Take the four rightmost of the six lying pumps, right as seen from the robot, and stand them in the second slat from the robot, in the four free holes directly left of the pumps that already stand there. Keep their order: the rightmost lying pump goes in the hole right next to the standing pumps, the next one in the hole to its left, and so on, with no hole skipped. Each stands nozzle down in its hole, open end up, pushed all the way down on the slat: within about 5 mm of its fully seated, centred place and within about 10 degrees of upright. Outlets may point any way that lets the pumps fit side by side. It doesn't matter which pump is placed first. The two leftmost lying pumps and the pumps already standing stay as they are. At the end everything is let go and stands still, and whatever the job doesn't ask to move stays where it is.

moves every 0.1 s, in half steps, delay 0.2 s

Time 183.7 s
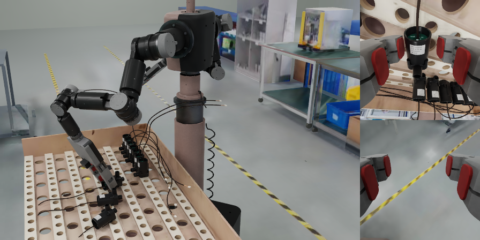C520 R433678886430565529538499593106e555642843 L427716639534590528436500577067e451616603 E500548

L503504501
L501504502
L501504502
L503504501
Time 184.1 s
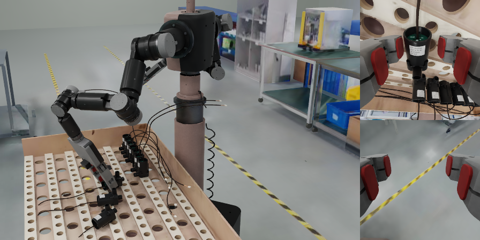C520 R433678886430565529538499593106e555642843 L427716639534590528436500576069e451616603 E500548

L502504499
L500506500
L501504502
L503504501
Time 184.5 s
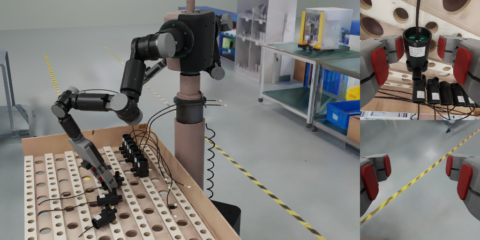C520 R433678886430565529538499593106e555642843 L427717639534590528436500577067e451617604 E500548

L503504501
hold
L507504497
hold
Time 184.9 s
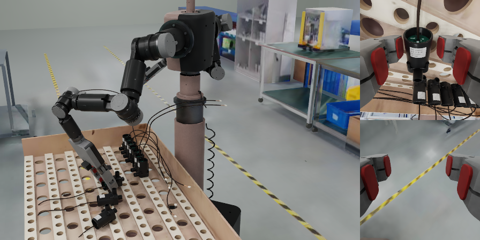C520 R432678885430565529538499593106e555642843 L427718639534590528436500577067e452617604 E500548

L509500496
L503496497
hold
hold
hold
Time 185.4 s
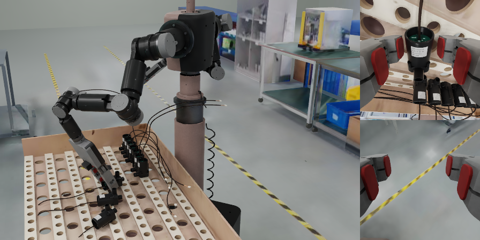C520 R432678885430565529537499593106e555642843 L428718639534590528436500576066e452617604 E500548

hold
L500504500500500500473
L500508500500500500476
L500504500500500500505
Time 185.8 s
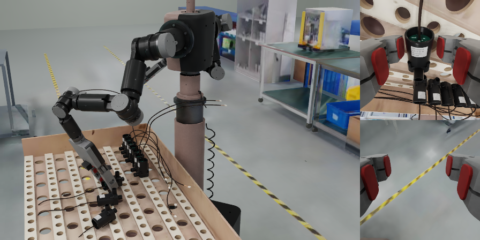C520 R432678885430565529537499593106e555642843 L428718639534590528435500576056e452617604 E500548

hold
hold
hold
L500500500500500500509
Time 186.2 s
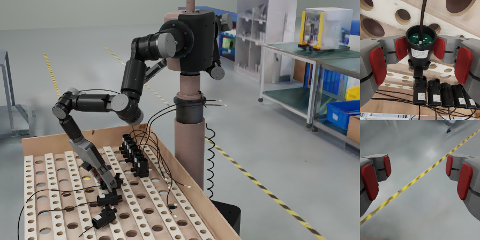C520 R432678885430565529537499593106e555642843 L428718639534590528435500576039e452617604 E500548

hold
L502488499
L500476500
L500472500
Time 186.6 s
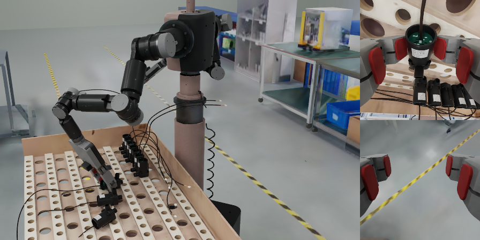C520 R432678885430565529537499593106e555642843 L428718639534590528435500576040e452617603 E500548

L500472500
L500472500
L497474499
L497486499
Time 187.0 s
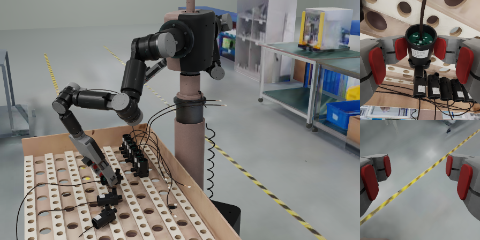C520 R432678885430565529537499593106e555642843 L428713639534590529435500576040e453616602 E500548

L499496498
hold
hold
hold
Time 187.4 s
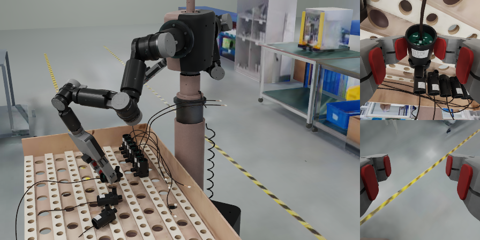C520 R432678885430565529537499593106e555642843 L428710639534590529435500576040e453615602 E500548

L510492502509510507500
L518486507520518516500
L514492503515510509500
L516494502516510511500
L521492504521518517500
L524492505522518521500
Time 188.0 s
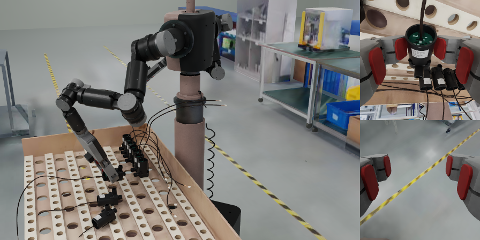C520 R433678886430565529538499593106e555642843 L430708640530589535444487582040e460616600 E500548

L524492505521516524500
L524492505521516524500
L522492506519516524500
L521494504517514525500
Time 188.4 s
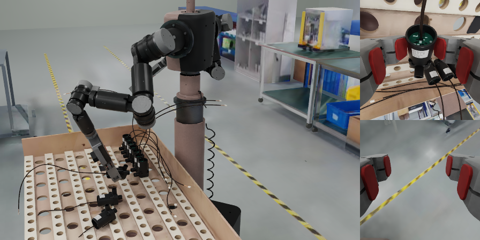C520 R433678886430565529538499593106e555642843 L435706641522586545460465585040e472618600 E500548

L521494504518514527500
L520494507518514527500
L520494507516514528500
L521494504513514529500
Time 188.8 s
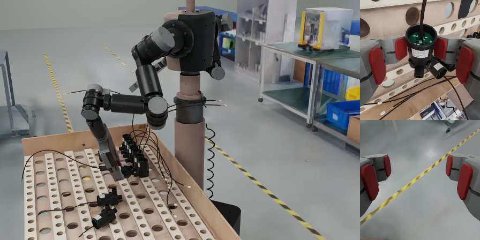C520 R433678886430565529538499593106e555642843 L439705643511583555480447583040e485620602 E500548

L521494504513514529500
L520494507511512530500
L520494507509512531500
L520494507509512531500
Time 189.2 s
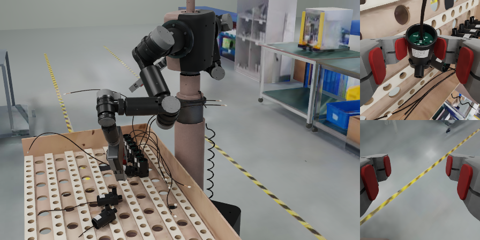C520 R433678886430565529538499593106e555642843 L443703644500578563503437578040e496620606 E500548

L519494505507512532500
L519494505505514533500
L520496507503514533500e531504532
L520496507503512533500e530504535
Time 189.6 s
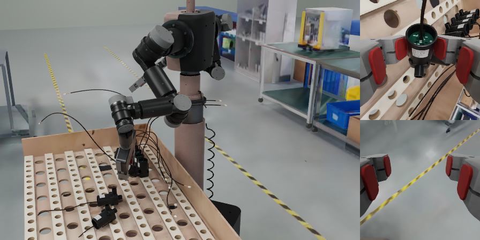C520 R433678886430565529538499593106e555642843 L447702646489572568527437572040e505620612 E500548

L518494507501512532500
L518494507498514531500
L520494507496514532500
L520496507496514532500
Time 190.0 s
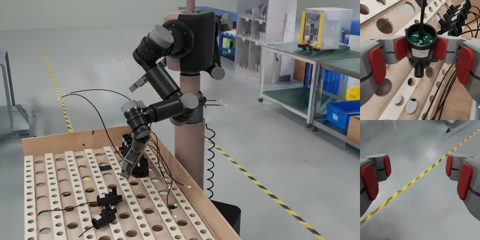C520 R433678886430565529538499593106e555642843 L451701647478567571550446567040e511620618 E500548

L521496508494516531500
L521494508492516532500
L521494508491516530500
L521496508490516528500
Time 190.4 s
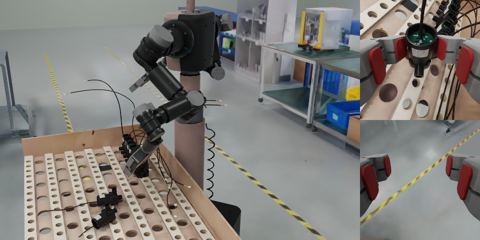C520 R433678886430565529538499593106e555642843 L456700649471564571570463561040e517619623 E500548

L522496510490518528500
L520496511490518526500
L520496511488516523500
L517496508492510517500
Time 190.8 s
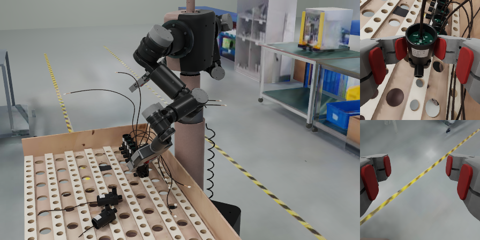C520 R433678886430565529538499593106e555642843 L460699651467562571584485553040e520618628 E500548

L512498508496506511500
L509500511494506507500
L509502511496506506500
L508500509496504506500
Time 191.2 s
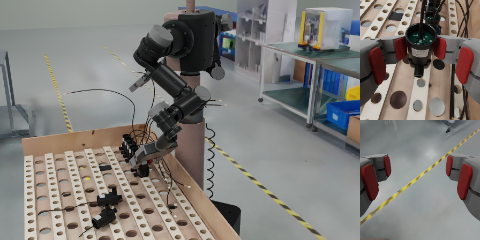C520 R433678886430565529538499593106e555642843 L463699653465563570588497547040e523618632 E500548

L510500509498504505500
L508500508498504505500
L502504506
L502506504
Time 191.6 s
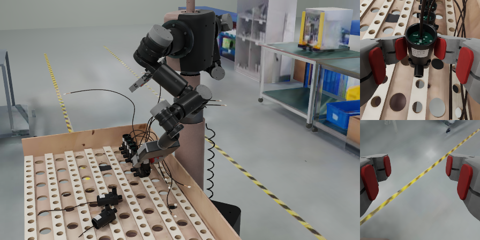C520 R433678886430565529538499593106e555642843 L465699655465563569590502543040e524617634 E500548

L499508503
L499508503
L499506503
L499504503
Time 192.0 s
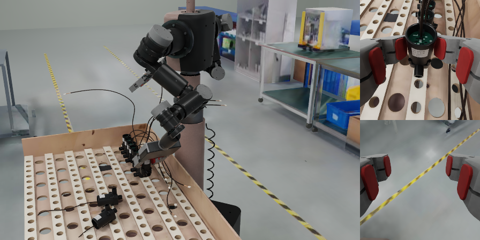C520 R433678886430565529538499593106e555642843 L466700655465563569590503543040e525617635 E500548

L499504503
L499504503
L499504503
L501504502
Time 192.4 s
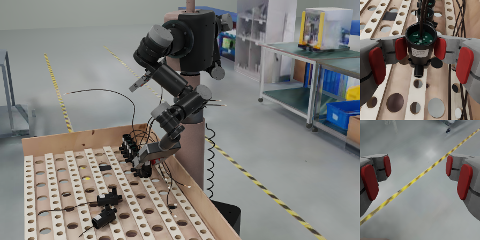C520 R433678886430565529538499593106e555642843 L466701656465563569590503543040e524618636 E500548

L501504502
L499504503
L498504501
L498504501
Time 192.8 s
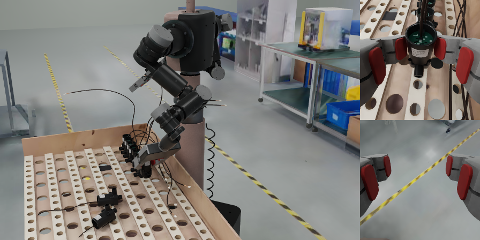C520 R433678886430565529538499593106e555642843 L466702656465563569590503543040e524618636 E500548

L499504503
L501504502
hold
hold
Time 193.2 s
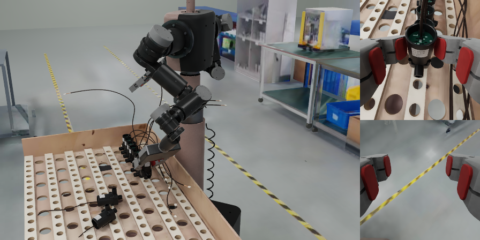C520 R433678886430565529538499593106e555642843 L466703656465563569590503543040e524618636 E500548

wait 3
L499506503
L498512505501498497500
L499508503
L499506503
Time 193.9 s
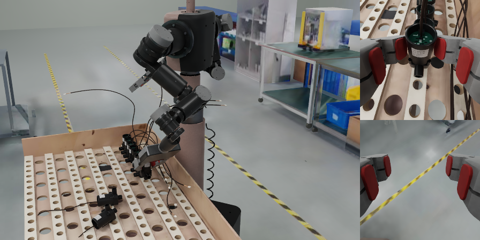C520 R433678886430565529538499593106e555642843 L466704657465563569590503543040e524619636 E500548

L499510503
L498510501
L498508501
L500508500
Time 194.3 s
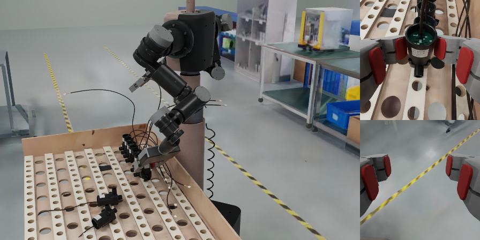C520 R433678886430565529538499593106e555642843 L465706657465563569590502544040e523619637 E500548

L500506500
L500506500
L500506500
L500506500
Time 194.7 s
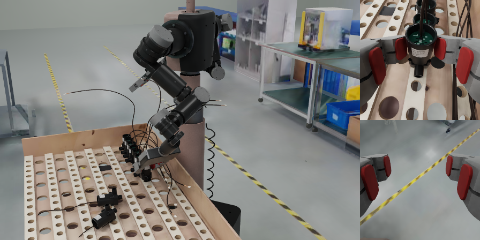C520 R433678886430565529538499593106e555642843 L465708658465563569590501544040e522620637 E500548

L500504500
L500504500
L500504500
L500504500
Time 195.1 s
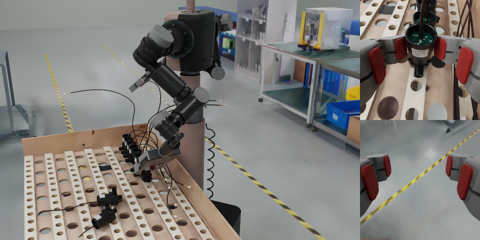C520 R433678886430565529538499593106e555642843 L465709658465563569590501544040e522620636 E500548

L499504498
L499504498
L500504500
L500506500
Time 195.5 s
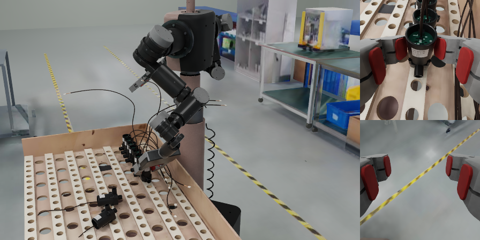C520 R433678886430565529538499593106e555642843 L465710658465563569590501544040e522620636 E500548

L500506500
L500504500
hold
hold
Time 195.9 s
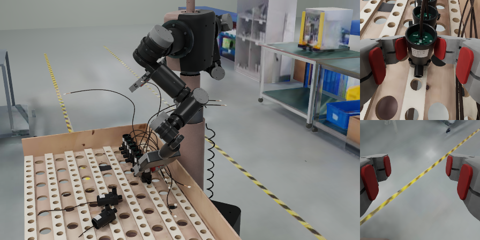C520 R433678886430565529538499593106e555642843 L466711657465563569590501544040e521621636 E500548

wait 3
L500500500500500500530
L500500500500500500530
L500500500500500500510
hold
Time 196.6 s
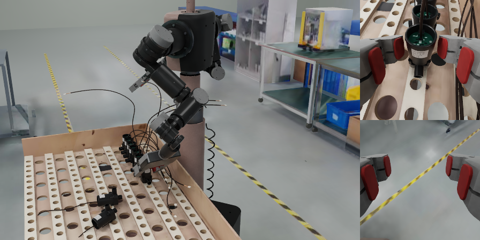C520 R433678886430565529538499593106e555642843 L466711657465563569590501544063e521621636 E500548

hold
hold
hold
hold
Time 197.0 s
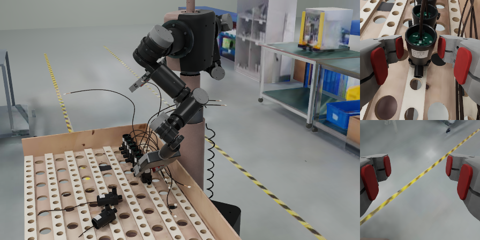C520 R433678886430565529538499593106e555642843 L466711657465563569590501544067e521621636 E500548

hold
hold
hold
hold
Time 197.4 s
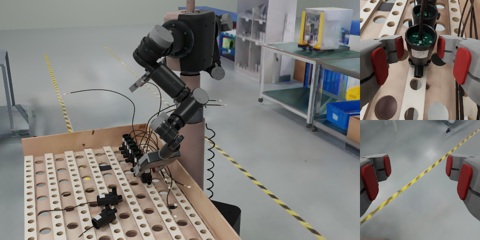C520 R433678886430565529538499593106e555642843 L466711657465563569590501544068e521621636 E500548

hold
hold
hold
hold
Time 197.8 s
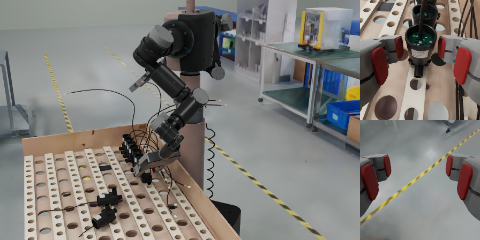C520 R433678886430565529538499593106e555642843 L466711657465563569590501544068e521621636 E500548

hold
hold
hold
hold
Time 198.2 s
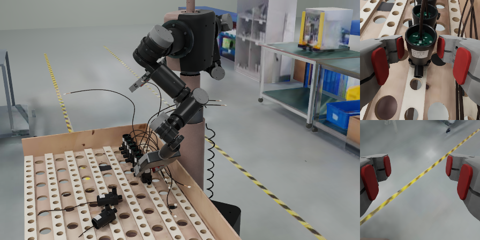C520 R433678886430565529538499593106e555642843 L466711657465563569590501544067e521621636 E500548

hold
hold
hold
hold
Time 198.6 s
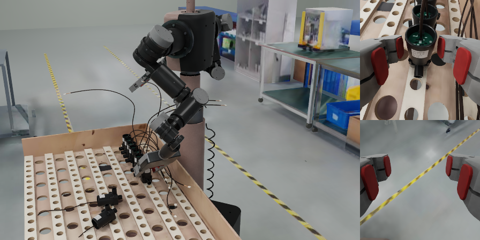C520 R433678886430565529538499593106e555642843 L466711657465563569590501544068e521621636 E500548

hold
hold
hold
hold
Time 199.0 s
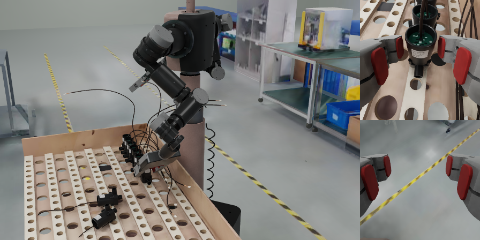C520 R433678886430565529538499593106e555642843 L466711657465563569590501544067e521621636 E500548

hold
hold
hold
hold
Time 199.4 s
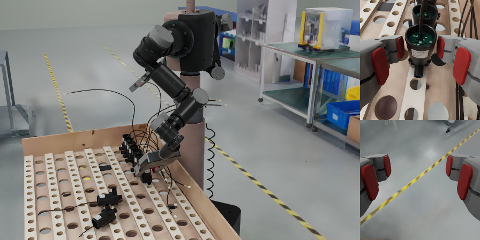C520 R433678886430565529538499593106e555642843 L466711657465563569590501544067e521621636 E500548

hold
hold
hold
hold
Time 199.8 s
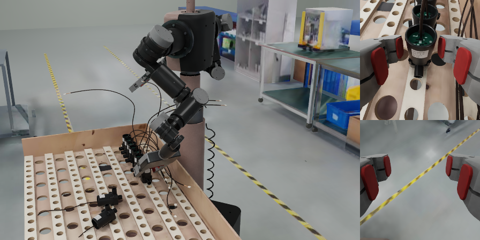C520 R433678886430565529538499593106e555642843 L466711657465563569590501544069e521621636 E500548

hold
hold
hold
hold
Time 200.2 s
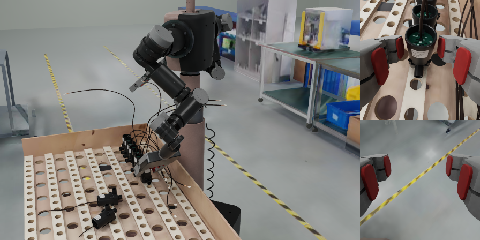C520 R433678886430565529538499593106e555642843 L466711657465563569590501544067e521621636 E500548

hold
hold
hold
hold
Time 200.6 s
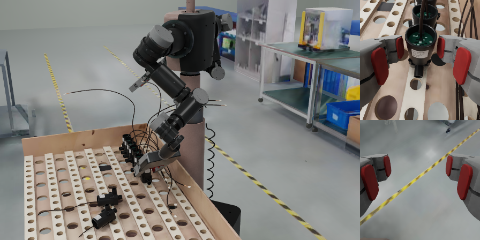C520 R433678886430565529538499593106e555642843 L466711657465563569590501544068e521621636 E500548

L503492492
L507484486
L509480481
L510482483
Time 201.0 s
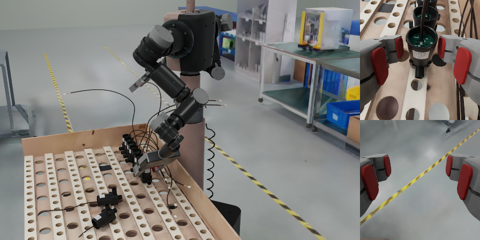C520 R433678886430565529538499593106e555642843 L465710657465563570590502544067e521621635 E500548

L508480483
L507476486
L507476486
L507478486
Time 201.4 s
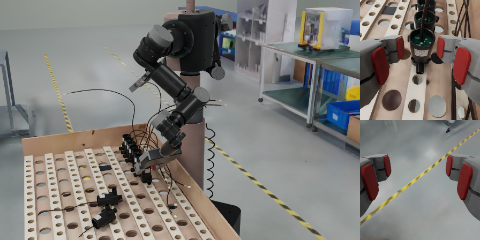C520 R433678886430565529538499593106e555642843 L467706654465563570590502544067e522619633 E500548

L506478489
L506476489
L506474489
L505476491
